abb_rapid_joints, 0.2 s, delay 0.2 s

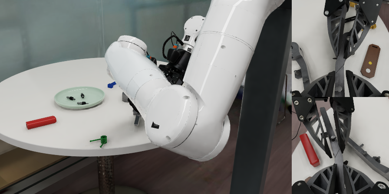R joints -93 -62 74 -115 -19 32 74, 314 -24 71, 11 70 -71, 99 -16 0, 13. L joints 88 -55 -64 -114 5 35 -61, 312 18 69, 10 -70 -70, -99 -15 1, 15. Camera -180 770 465, 53 -75 -39, -82 -58 0
T_ROB_R: MoveAbsJ [-93.3,-62.0,74.2,-115.5,-19.0,32.2,73.9], vmax, fine, tool0;
T_ROB_R: g_MoveTo 13.3;
T_ROB_L: MoveAbsJ [87.9,-54.9,-64.1,-114.0,5.0,34.7,-61.0], vmax, fine, tool0;
T_ROB_L: g_MoveTo 15.4;

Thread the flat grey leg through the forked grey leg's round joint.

T_ROB_R: MoveAbsJ [-93.4,-62.0,74.1,-115.4,-19.0,32.1,73.8], vmax, fine, tool0;
T_ROB_R: g_MoveTo 25.9;
T_ROB_L: MoveAbsJ [87.8,-55.0,-64.0,-113.9,5.2,34.7,-60.9], vmax, fine, tool0;
T_ROB_L: g_MoveTo 0.0;
